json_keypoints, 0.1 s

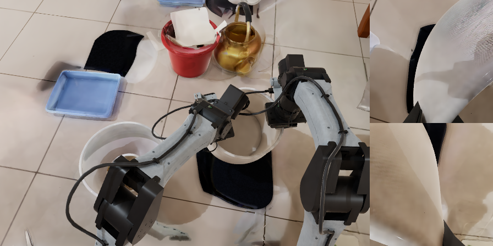R 434 -271 243, 12 -9 -99, 0 -100 9, 12. L 424 -71 234, 44 -5 -90, 17 -98 13, 16. Camera 6 20 968, 52 -2 -85, -3 -100 0
{"right": {"points": [419.5, -260.6, 362.1, 434.1, -255.2, 242.0, 434.2, -286.6, 244.8]}, "left": {"points": [371.6, -64.9, 341.6, 427.1, -88.1, 236.3, 421.2, -53.3, 231.5]}}

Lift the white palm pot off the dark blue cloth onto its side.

{"right": {"points": [401.8, -251.8, 366.7, 408.4, -250.3, 246.5, 408.6, -270.2, 247.9]}, "left": {"points": [360.1, -53.8, 351.7, 409.1, -71.8, 243.2, 406.6, -52.1, 240.7]}}
